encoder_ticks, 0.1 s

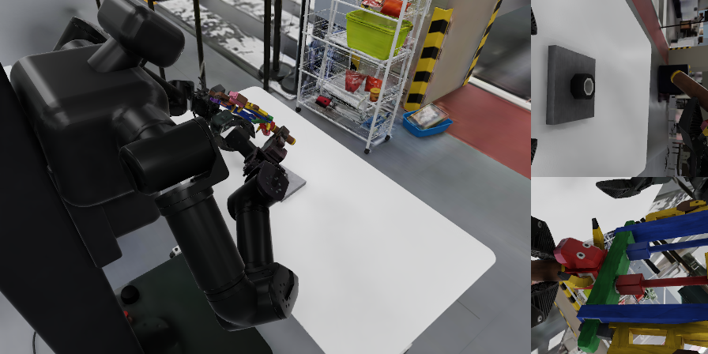R joints -6 -40 45 -131 23 25 4, 442 20 225, 75 64 -17, 52 -40 76, 22. L joints -49 53 -93 -61 61 -39 -52, 434 170 75, 17 -94 -31, -98 -17 0, 94. Camera -163 -689 924, 45 57 -69, 79 -61 1
1979,1588,2557,554,2308,2330,2098,22,1490,2649,986,1350,2741,1601,1453,94

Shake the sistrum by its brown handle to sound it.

2015,1638,2472,644,2084,2258,2131,0,1490,2649,986,1350,2741,1601,1453,94
